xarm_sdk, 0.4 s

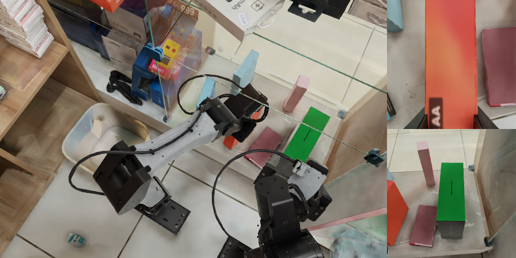R 193 -114 317, 85 0 -53, -1 -100 -1, 98. L 308 65 146, 44 -9 -89, -20 -98 0, 30. Camera -73 -11 1065, 30 18 -94, 51 -86 0
right.set_servo_cartesian([193.2, -114.4, 316.9, -179.1, -57.9, -1.2])
right.set_gripper_position(850)
left.set_servo_cartesian([307.6, 64.5, 146.4, -180.0, -26.7, -11.5])
left.set_gripper_position(259)

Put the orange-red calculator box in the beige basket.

right.set_servo_cartesian([193.2, -114.4, 317.0, -179.1, -57.9, -1.2])
left.set_servo_cartesian([199.7, 88.8, 162.9, -178.6, -27.7, 11.8])
left.set_gripper_position(153)
